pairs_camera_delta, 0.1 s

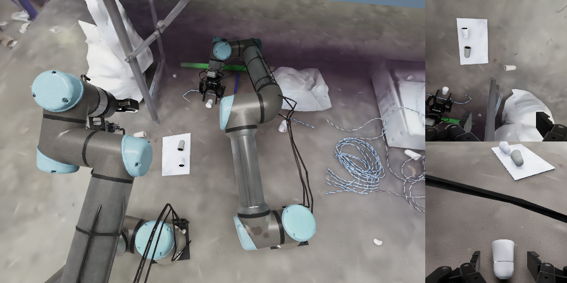R -15 -219 1234, -17 91 39, -96 -25 15, 66. L -298 -103 720, -4 -3 100, -100 9 -4, 88. Camera 1007, -2 -47 -88

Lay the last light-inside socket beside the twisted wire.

R: position x=+0 y=-20 z=-33 rotation rx=+3.8 ry=+1.2 rz=-0.7 grip=-1
